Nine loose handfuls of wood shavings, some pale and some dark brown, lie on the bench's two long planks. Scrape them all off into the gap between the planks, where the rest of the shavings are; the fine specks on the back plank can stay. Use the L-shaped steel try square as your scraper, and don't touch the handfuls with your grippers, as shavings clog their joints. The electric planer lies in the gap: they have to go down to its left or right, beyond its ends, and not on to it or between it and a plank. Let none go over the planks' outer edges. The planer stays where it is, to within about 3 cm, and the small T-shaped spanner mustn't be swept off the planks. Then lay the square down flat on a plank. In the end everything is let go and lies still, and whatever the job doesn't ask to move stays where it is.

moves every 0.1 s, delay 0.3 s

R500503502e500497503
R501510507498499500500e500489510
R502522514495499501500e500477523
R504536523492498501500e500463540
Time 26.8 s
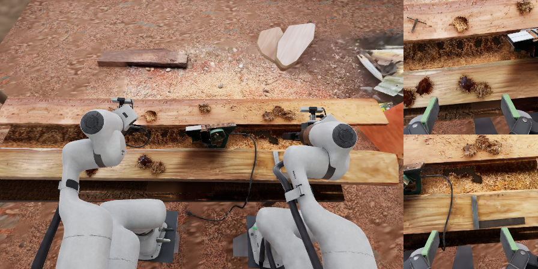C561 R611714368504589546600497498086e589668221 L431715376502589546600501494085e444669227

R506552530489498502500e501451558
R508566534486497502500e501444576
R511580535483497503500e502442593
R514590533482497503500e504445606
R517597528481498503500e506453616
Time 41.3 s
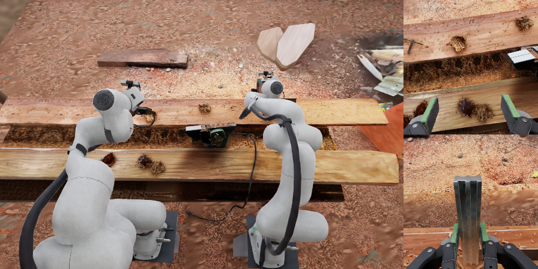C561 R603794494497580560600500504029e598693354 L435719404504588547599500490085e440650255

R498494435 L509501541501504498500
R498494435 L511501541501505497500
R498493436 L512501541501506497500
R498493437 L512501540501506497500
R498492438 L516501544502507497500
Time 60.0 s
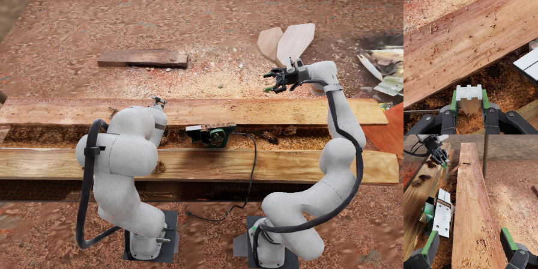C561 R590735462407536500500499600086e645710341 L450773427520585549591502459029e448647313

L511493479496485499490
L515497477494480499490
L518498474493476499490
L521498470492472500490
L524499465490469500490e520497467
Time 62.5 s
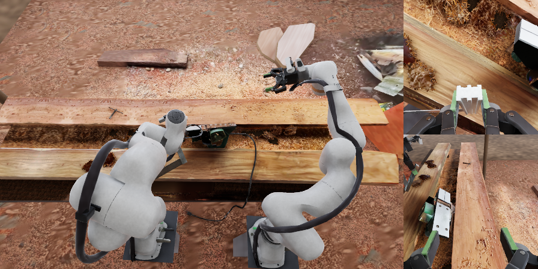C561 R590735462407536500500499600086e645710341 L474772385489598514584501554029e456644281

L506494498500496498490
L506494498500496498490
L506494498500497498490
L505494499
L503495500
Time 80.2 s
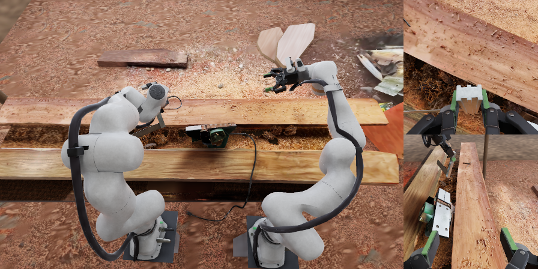C561 R590735462407536500500499600086e645710341 L443767438480590538589500546029e439648317

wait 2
L502507488493502498490
L504514476486505496490
L505519467481508495490
L505522462479509494490
L505523460478509494490
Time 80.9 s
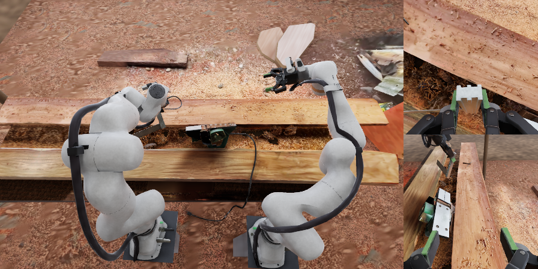C561 R590735462407536500500499600086e645710341 L444769436482593533589501545029e438648318

L505524460478509494490
L505524461478509493490
L506523463478509493490
L505523465478509493490
L505523465478509493490
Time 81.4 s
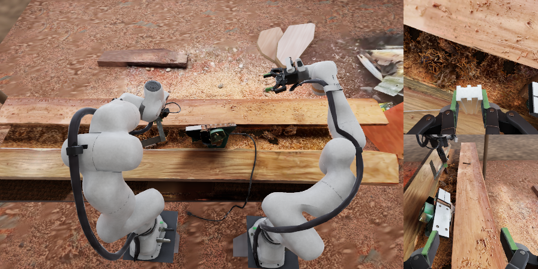C561 R590735462407536500500499600086e645710341 L446777421491599506594507533029e437649319

L506523466477509492490
L506523465477509492490
L506523466477509492490
L506524466477508492490
L506524465477508493490
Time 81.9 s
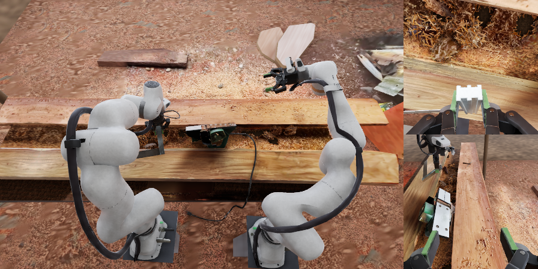C561 R590735462407536500500499600086e645710341 L448785406496597477598508519029e433653325

L506524465476508493490
L506526467477509493490
L505528469479509494490e490531536
L501532479484507497490e494529533
L498534486489505499490
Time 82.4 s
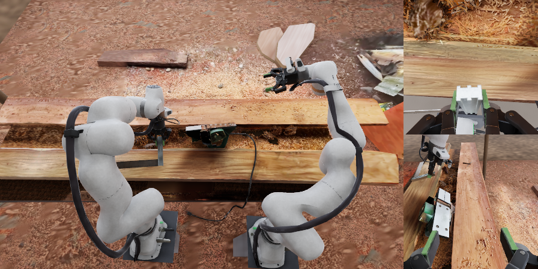C561 R590735462407536500500499600086e645710341 L450793391501586449600503507029e427660335

L495530493494504501490
L492526497496503502490
L491521500498503503490
L491517501499502503490
L491514501500502504490
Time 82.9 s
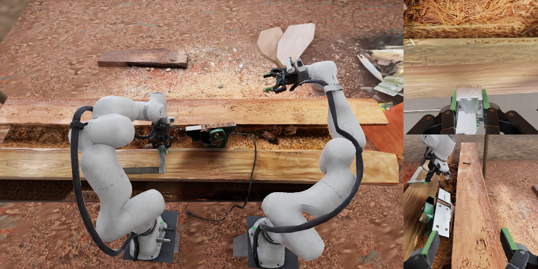C561 R590735462407536500500499600086e645710341 L453804385503578438600498502029e424668344

L492512501501502504490
L492510501501502504490
L492508500501502504490
L492507500501502504519
L492506500501502504519
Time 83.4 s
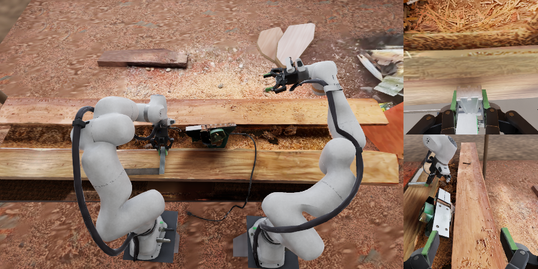C561 R590735462407536500500499600086e645710341 L452807385503577436600497502029e423671346

L492506500501502504519
L492506500501502504512
L493505500501501504500
L496504500
L498503500
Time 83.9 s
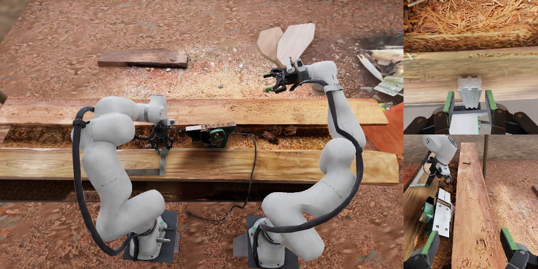C561 R590735462407536500500499600086e645710341 L451808385502577437600498501048e423672347

hold
hold
hold
hold
hold
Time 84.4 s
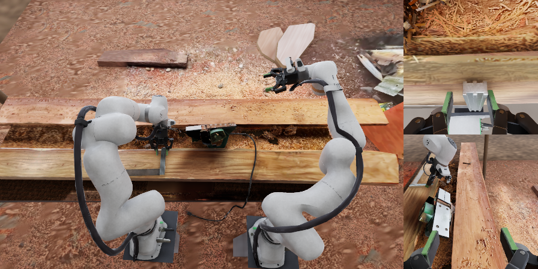C561 R590735462407536500500499600086e645710341 L450809386499578437600501500048e424672347

L500493498
L500486498
L500465501500500499536
L500445503500500499536
L501428508499500499533
L500420512499500499524
L501425513499501498516
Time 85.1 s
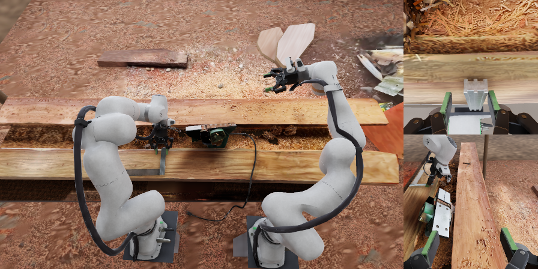C561 R590735462407536500500499600086e645710341 L450805387499578438600502500060e425669345

L502434511499501497506
L503456505498500496500
L503474500498500495500
L503486497497500495500e503497496
L504491495497500495500e501498498
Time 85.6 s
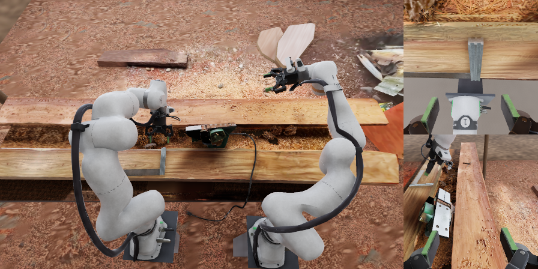C561 R590735462407536500500499600086e645710341 L450782393496579439600505500084e429662338

L503492495497500495500
L504491496497500496500
L502492498498500497500
L501494499
L500496500
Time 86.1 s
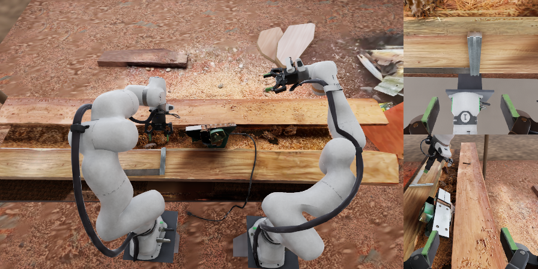C561 R590735462407536500500499600086e645710341 L450780392498578438600503500084e430661337

L500498500
hold
hold
hold
hold
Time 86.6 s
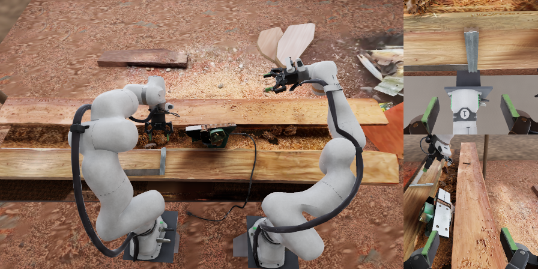C561 R590735462407536500500499600086e645710341 L451779392499578437600501500084e430661337

hold
hold
hold
hold
hold
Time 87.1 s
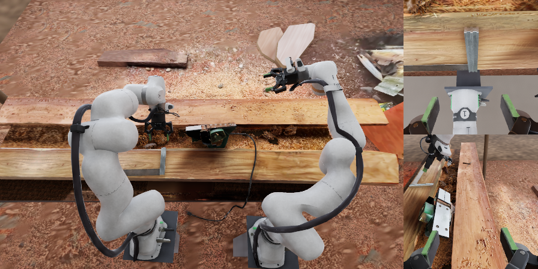C561 R590735462407536500500499600086e645710341 L451779392499578437600501500084e430660337

hold
hold
hold
hold
hold
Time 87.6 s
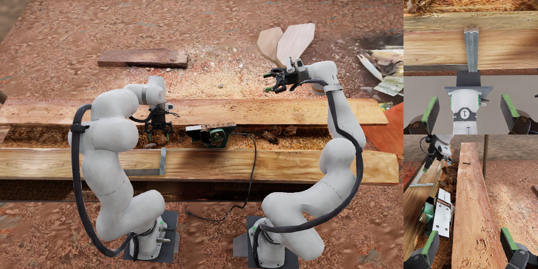C561 R590735462407536500500499600086e645710341 L451779392499578437600501500084e430660337

done
